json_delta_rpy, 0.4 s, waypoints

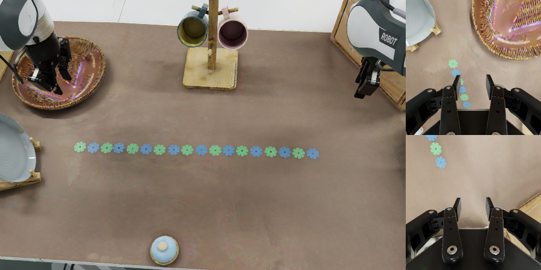R 579 -320 179, -1 1 -100, 97 -23 -1, 44. L 559 400 179, -1 0 -100, 97 -23 -1, 44. Camera 3 -4 869, 52 6 -85, 7 -100 -3

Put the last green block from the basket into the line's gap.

{"right": {"grip": 0.51}, "left": {"position": {"x": -1.7, "y": -0.3, "z": 0.8}, "rotation": {"roll": 0.0, "pitch": -0.2, "yaw": 0.1}}}
